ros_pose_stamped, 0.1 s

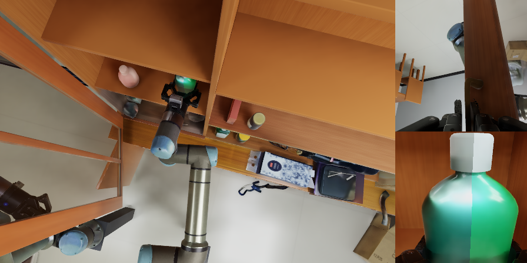R 795 -103 1010, 94 -4 -33, -4 -100 0, 79. L 197 212 1062, -42 -74 -53, 87 -50 0, 12. Camera 444 -223 1919, 18 4 -98, 22 -98 0
right_pose: {position: {x: 0.7953, y: -0.1034, z: 1.0098}, orientation: {x: 0.816, y: -0.017, z: 0.578, w: 0.014}}
right_gripper: {position: 0.0793}
left_pose: {position: {x: 0.1969, y: 0.2116, z: 1.0625}, orientation: {x: 0.757, y: 0.439, z: -0.417, w: 0.245}}
left_gripper: {position: 0.0121}

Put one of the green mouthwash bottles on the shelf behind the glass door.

right_pose: {position: {x: 0.8055, y: -0.1049, z: 1.0045}, orientation: {x: 0.814, y: -0.016, z: 0.581, w: 0.013}}
right_gripper: {position: 0.0395}
left_pose: {position: {x: 0.1969, y: 0.2116, z: 1.0626}, orientation: {x: 0.757, y: 0.439, z: -0.417, w: 0.245}}
left_gripper: {position: 0.0116}
